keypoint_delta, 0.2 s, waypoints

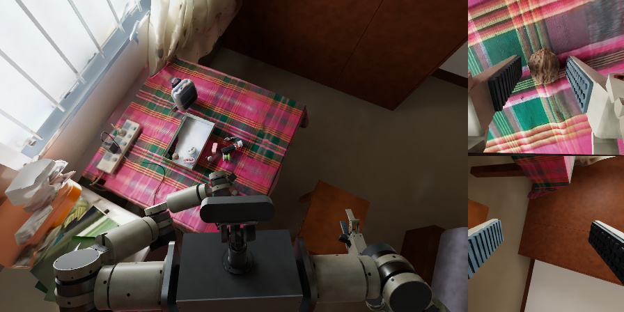R 458 1152 185, -3 39 92, -2 -92 39, 76. L -9 1227 319, 12 98 13, 71 0 -70, 43. Camera 1248, 1 93 36, 100 -1 0

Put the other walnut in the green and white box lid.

L500502500497500503503500497
